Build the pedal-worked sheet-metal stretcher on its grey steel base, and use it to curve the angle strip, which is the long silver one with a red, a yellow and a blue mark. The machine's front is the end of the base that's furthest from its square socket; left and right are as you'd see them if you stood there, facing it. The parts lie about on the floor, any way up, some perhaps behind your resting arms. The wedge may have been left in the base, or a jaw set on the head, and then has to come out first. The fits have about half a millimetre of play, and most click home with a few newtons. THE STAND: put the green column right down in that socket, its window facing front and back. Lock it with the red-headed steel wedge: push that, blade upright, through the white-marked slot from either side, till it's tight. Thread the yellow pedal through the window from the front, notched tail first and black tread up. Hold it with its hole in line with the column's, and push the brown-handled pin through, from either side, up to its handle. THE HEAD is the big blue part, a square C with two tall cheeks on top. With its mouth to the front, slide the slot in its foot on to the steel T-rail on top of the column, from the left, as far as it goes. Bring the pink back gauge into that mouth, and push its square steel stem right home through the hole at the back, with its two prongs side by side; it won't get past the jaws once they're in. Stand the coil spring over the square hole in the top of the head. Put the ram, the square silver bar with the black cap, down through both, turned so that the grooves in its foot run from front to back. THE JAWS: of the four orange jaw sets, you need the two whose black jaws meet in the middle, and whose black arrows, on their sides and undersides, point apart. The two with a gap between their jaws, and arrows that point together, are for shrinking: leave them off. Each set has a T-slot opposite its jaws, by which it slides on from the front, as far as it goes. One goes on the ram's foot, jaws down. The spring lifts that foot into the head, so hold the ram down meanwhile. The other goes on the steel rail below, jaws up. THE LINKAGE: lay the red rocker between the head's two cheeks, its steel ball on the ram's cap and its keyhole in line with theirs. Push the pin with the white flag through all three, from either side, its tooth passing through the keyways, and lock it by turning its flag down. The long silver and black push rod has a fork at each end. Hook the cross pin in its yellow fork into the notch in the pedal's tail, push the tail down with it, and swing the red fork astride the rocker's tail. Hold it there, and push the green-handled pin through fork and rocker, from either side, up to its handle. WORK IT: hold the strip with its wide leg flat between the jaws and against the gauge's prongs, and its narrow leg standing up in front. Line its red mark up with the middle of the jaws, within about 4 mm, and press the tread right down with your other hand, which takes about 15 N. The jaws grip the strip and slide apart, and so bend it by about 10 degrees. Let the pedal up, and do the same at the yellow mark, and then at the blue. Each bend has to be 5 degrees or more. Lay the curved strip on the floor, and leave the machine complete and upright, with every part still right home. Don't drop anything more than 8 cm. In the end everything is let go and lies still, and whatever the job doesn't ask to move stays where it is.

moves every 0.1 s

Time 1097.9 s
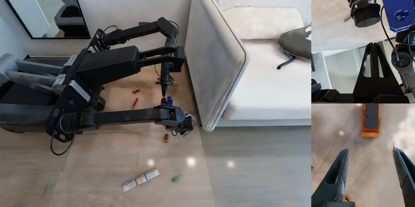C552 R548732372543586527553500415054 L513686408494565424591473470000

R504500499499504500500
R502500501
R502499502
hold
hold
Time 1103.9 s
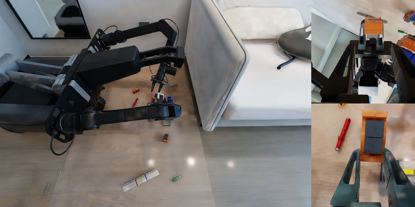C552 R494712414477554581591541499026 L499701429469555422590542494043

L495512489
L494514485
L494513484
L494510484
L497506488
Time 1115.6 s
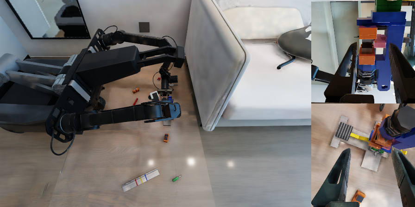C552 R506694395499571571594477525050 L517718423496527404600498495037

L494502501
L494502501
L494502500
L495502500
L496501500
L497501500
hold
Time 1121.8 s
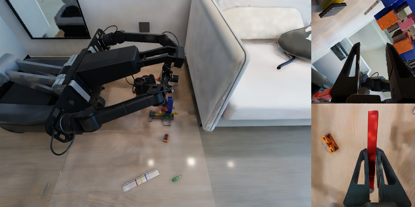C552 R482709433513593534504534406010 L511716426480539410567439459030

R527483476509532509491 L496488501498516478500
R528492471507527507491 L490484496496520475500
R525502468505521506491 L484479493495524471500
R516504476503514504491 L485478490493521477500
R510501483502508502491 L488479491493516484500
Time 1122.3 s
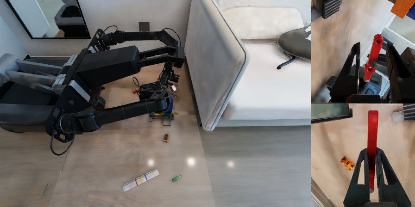C552 R493708421517591538465542416010 L504709424467543416518415450030

R505498493501504501491 L491487494496510491500
R502497498 L495490496497506494500
R502497500 L499494498499503496500
R501497500 L501496499
R501497500 L502497499
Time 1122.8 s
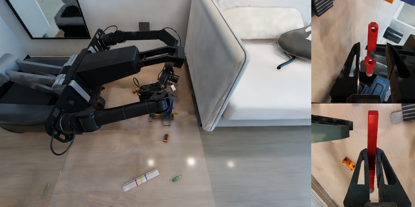C552 R493708420517591539464542417010 L502707423463543417508413452030

R501497500 L502498500
R501497500 L502498500
L502498499
L502498499
hold
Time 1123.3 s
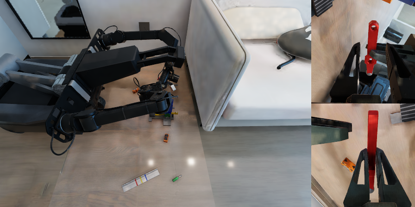C552 R493708420517591538463542417010 L502706423463543417508413452030

hold
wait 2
L499501496
L497503493499500500500
L495506487498500500500
L493510483
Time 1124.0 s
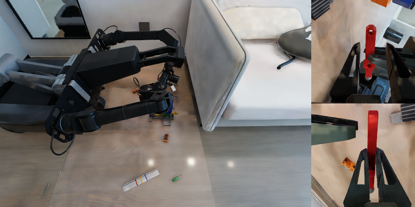C552 R493708420517591538463542417010 L501707420463542417506412453030

L491510482
L491509484
L494507487
L496506490
L498504495499500500471
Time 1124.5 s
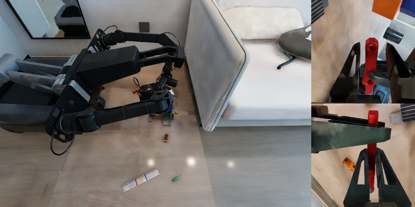C552 R493708420517591538463542417010 L498710414463542417506412453023

L499503498499500500471
L499502499500499501485
L499501499500499501488
L500501499499500500488
L501501499499499500488
hold
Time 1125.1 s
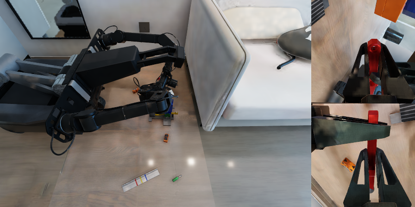C552 R493708420517591538463541417010 L498710414463541417506412453013

hold
hold
hold
R500500501501500500514
R500500501501500500513
R500500500501500500510
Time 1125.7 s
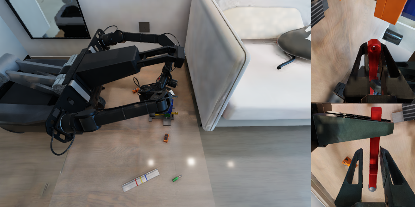C552 R493708420517590539463543417021 L499710413464541416506411454013

R500501498
R500501498
hold
R499496497
R499491495
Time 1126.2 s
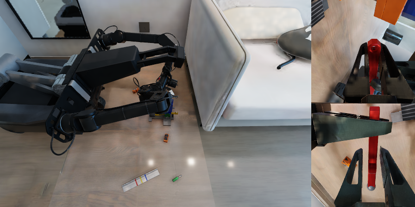C552 R493707420517591539463542417021 L499710413464541416506411454013

R497481492
R496474489
R496477491
R497483493
R497492497
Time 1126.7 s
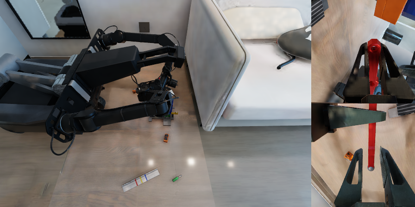C552 R492698416518590539463543418021 L499710413464541416507411454013

R498497499
hold
hold
R505496497501501499529 L504494504501499499490
R511492495503503498529 L508488508503499499490
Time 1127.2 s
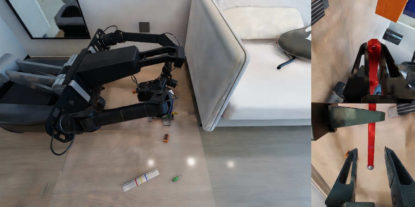C552 R493697415518590540462544418040 L498710414464542417507412453013

R526481488507507494517 L518473520505496497490
R537472482510511490500 L526461529507493495490
R541468477511512489500 L526451538508491494490
R537469477510510489500 L523449542508491494490
R534473479508508489500 L514450544508490495490
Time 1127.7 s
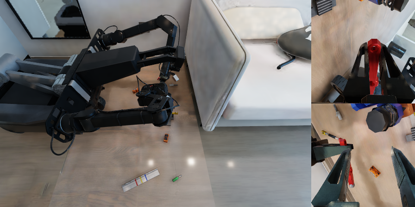C552 R509683407539578549459563434049 L509691430477555420508419442013

R532476481507506488500 L509452543508489495490
R522485487504504491500 L510462527502491495490
R514491491501502495500 L517470511497492495490
R505497497 L528486484489495496490
R502499499 L536494465483497496490
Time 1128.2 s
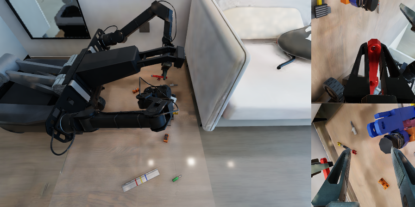C552 R517677402549571550462570439049 L517676435491552415511416447013

L542504451478498495490
L539507445476500495490
L535510442473501494490
L531510441470501493490
L520514454476501494490
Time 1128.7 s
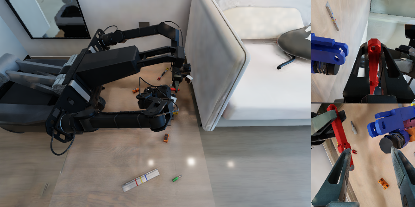C552 R517677402549571551463570439049 L533680409493511401504401489013

L511517467483501495490
L506513484491500496490
L506509494497499497490
L504502500
L503500501
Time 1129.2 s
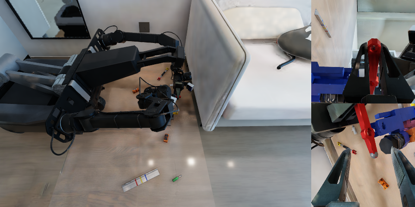C552 R517677402549571551463570439049 L535684403492499400501400500013

hold
hold
hold
hold
L501500501
hold
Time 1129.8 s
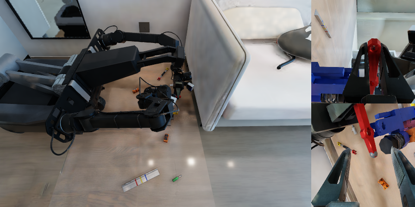C552 R517677402549571551463570439049 L535684403493499400501400501013

L501500501
L501500501
L502500501501500499490
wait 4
L500501501
hold
hold
hold
L500502501
L500504501
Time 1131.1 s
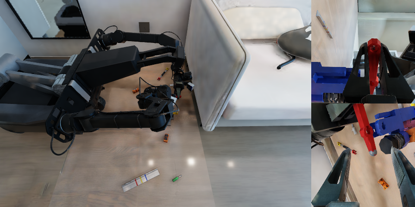C552 R517677402549571551463570439049 L536685404493500400500400500013

L500506500
L499506499
L498506499500499501490
L497507499
L497507499
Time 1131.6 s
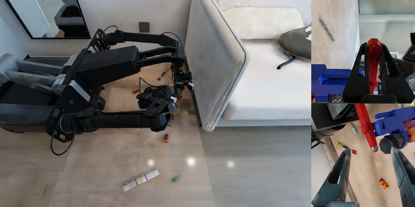C552 R517677402549571551463570439049 L537686404494500400498400500013

L497508499
L496510500
L497509500
L498507500
L499507499
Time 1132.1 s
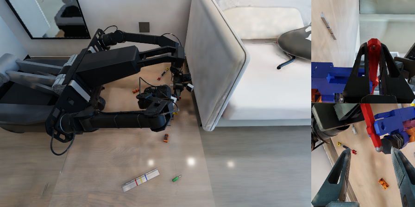C552 R517677402549571551463570439049 L536689404494501400499400500013

L499507499
L498507499
L498507500
L498507500
L499506500
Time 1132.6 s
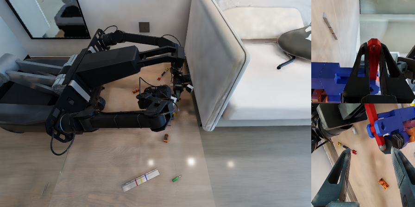C552 R517677402549571551463570439049 L536691404494501400499400500013

L499504499
L498502499
L498502500
L498502500
L499502499
L498502499
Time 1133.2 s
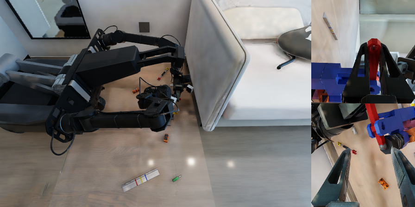C552 R517677402549571551463570439049 L536691404494500400499400500013

L498502500
L498502500
L499501500500500500514
L500501500501500500509
L500501500501500500506
hold
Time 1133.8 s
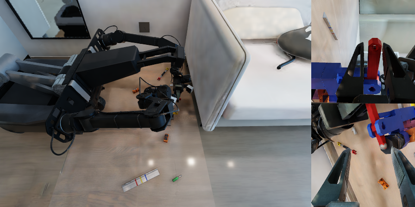C552 R517677402549571551463570439049 L536692404494500400499400500022

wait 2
L501499504
L501499509
L502499519
L504497527
L505497524
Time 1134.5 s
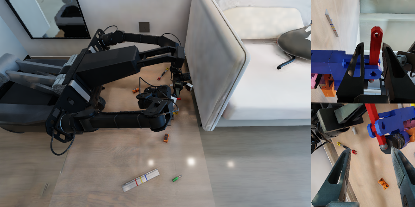C552 R517677402549571551463570439049 L536692411494501400500400499022

L504497517
L502497508
L501498504
L501497501
L501497501
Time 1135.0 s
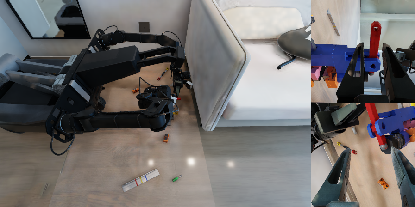C552 R517677402549571551463570439049 L536692414494501400500400499022

L502497501
L502497501
L502498501
hold
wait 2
L501504504504499500515
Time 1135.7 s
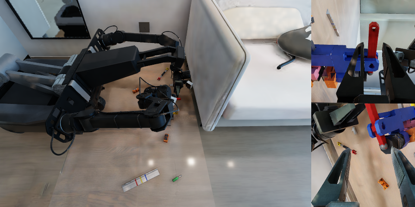C552 R517677402549571551463570439049 L537692414494501400500400499025

L502509508508498501515
L502520520518495502509
L501528530527494503500
L498530542532494504500
L496527548532494504500
